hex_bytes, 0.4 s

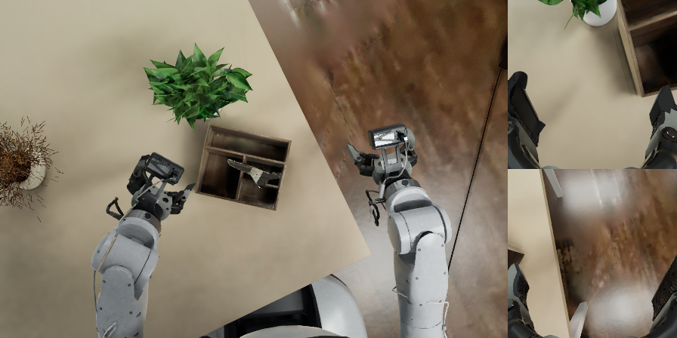R 261 1181 145, -18 61 77, 98 2 22, 121. L -182 1164 69, 18 70 69, 87 21 -45, 104. Camera 1375, 0 100 7, 100 0 0

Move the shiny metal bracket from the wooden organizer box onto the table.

8008008008008008000008A397D7F2695746B5B4C3
